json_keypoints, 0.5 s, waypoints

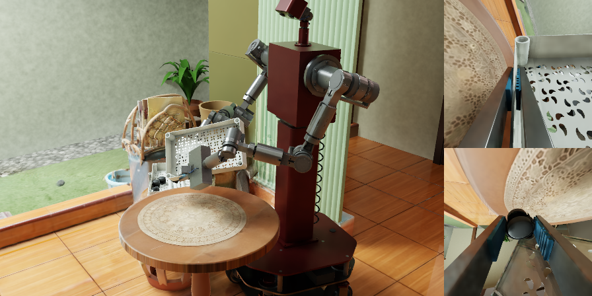R 521 -32 87, 63 40 -66, -50 87 4, 37. L 514 40 111, 34 -76 -56, -17 -64 75, 4. Camera 950 1678 847, -32 -88 -34, -94 34 0
{"right": {"points": [444.9, -79.9, 166.3, 535.2, -57.0, 85.5, 507.1, -7.9, 87.9]}, "left": {"points": [473.4, 130.7, 178.7, 512.3, 32.5, 120.5, 516.4, 47.7, 102.5]}}

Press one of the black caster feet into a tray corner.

{"right": {"points": [448.8, -77.2, 170.2, 530.1, -38.4, 90.3, 520.2, -21.1, 91.1]}, "left": {"points": [471.3, 128.2, 179.1, 509.6, 30.7, 119.8, 513.2, 43.3, 104.7]}}
